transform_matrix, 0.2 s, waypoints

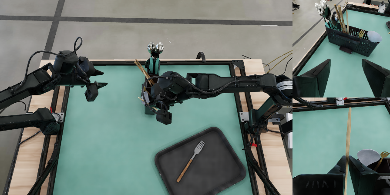R 44 4 216, 3 70 -71, 100 -8 -3, 4. L 156 206 221, 30 -75 -58, -93 -38 1, 50. Camera -298 21 1016, 42 0 -91, 0 -100 -1
right matrix: 0.079 0.996 0.031 0.044 0.707 -0.078 0.703 0.004 0.703 -0.034 -0.711 0.216; gripper: 0.004
left matrix: 0.225 -0.926 0.304 0.156 -0.538 -0.378 -0.753 0.206 0.812 0.006 -0.583 0.221; gripper: 0.050

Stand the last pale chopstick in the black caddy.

right matrix: 0.105 0.977 0.185 0.124 0.519 -0.213 0.828 -0.003 0.849 0.010 -0.529 0.269; gripper: 0.000
left matrix: 0.226 -0.925 0.304 0.156 -0.539 -0.379 -0.752 0.206 0.811 0.006 -0.585 0.221
